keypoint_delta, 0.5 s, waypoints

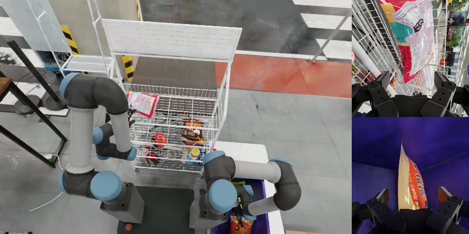R 539 1593 152, 39 61 -69, -17 -69 -70, 85. L -230 957 666, 54 40 74, 24 -91 33, 75. Camera 1943, 2 82 57, 100 -3 0

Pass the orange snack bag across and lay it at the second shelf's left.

R501498506500486486503513513 L499500500502496501499504498
